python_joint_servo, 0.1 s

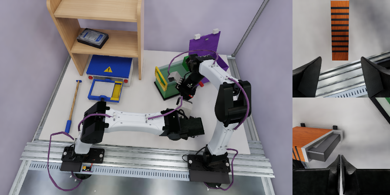R joints 14 109 86 -72 -25 -55, 296 -181 108, -16 40 -90, 90 -31 -30, 1. L joints -83 115 100 -55 -35 -59, 127 -128 140, 61 -21 -77, -31 -95 1, 71. Camera -180 0 888, 52 2 -85, 6 -100 2
right.servo_j([0.253, 1.908, 1.509, -1.253, -0.442, -0.957])
right.gripper.move(0.001)
left.servo_j([-1.452, 2.007, 1.737, -0.956, -0.613, -1.025])
left.gripper.move(0.071)

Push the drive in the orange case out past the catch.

right.gripper.move(0.000)
left.servo_j([-1.420, 2.030, 1.694, -0.866, -0.601, -0.986])
left.gripper.move(0.060)
